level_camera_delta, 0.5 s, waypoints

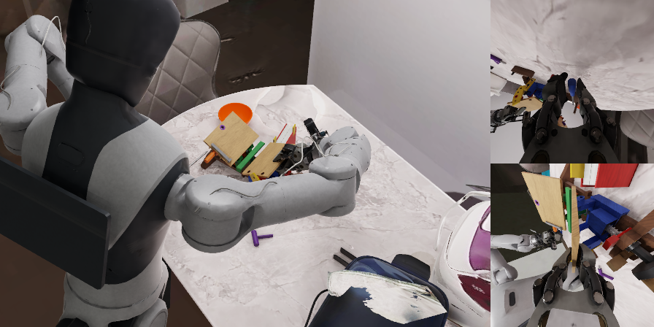R 90 1262 1223, -75 55 37, 50 83 -23, 7. L -229 1350 1220, 47 88 5, -66 31 68, 14. Camera 1398, 0 72 69, 100 0 0

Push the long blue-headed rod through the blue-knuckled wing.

R500500500500500500493 L620500380489493482486
